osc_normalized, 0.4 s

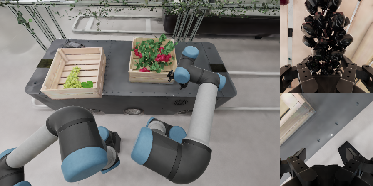R 331 -254 142, 0 1 -100, -69 -72 0, 85. L -459 445 55, -60 -49 -63, 67 -74 -6, 61. Camera -151 9 832, 51 -2 -86, 0 -100 2

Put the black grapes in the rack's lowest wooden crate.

[0.000, 0.000, 0.000, 0.000, 0.000, 0.000, -1.00, -0.042, -0.013, -0.055, 0.000, 0.000, 0.000, 0.51]
